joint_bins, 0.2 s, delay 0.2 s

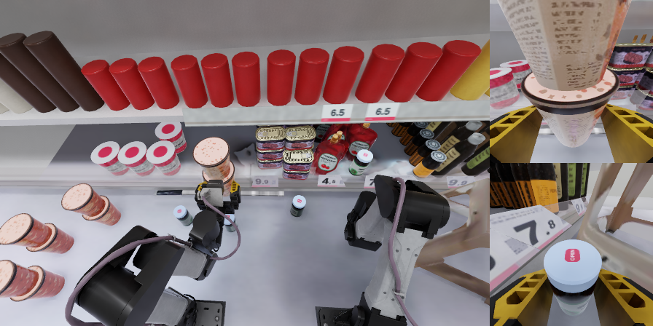R joints -12 136 34 82 52 14, 348 -437 -35, 40 -89 -22, -91 -42 3, 44. L joints -22 93 10 78 -21 -2, 349 153 108, 100 -1 -7, -1 -100 1, 76. Camera 26 9 700, 56 10 -82, 5 -100 -8

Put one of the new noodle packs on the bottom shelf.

128 129 128 128 128 129 103 128 130 128 130 128 127 191
